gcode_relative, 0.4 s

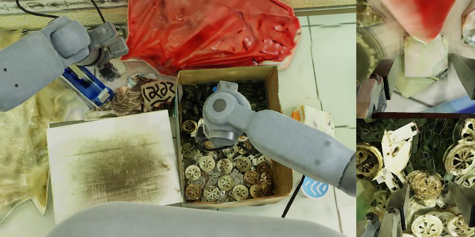R 328 -53 27, -3 2 -100, -9 -100 -2, 49. L 521 228 13, 19 -19 -96, -85 -53 -7, 58. Camera 98 13 1178, 24 2 -97, 10 -100 0

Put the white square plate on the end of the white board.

T1 G91 G1 X0.2 Y0.0 Z-0.4 A0.0 B0.0 C0.0 S46.6
T2 G91 G1 X0.5 Y-0.2 Z-0.2 A0.0 B0.0 C0.0 S54.9
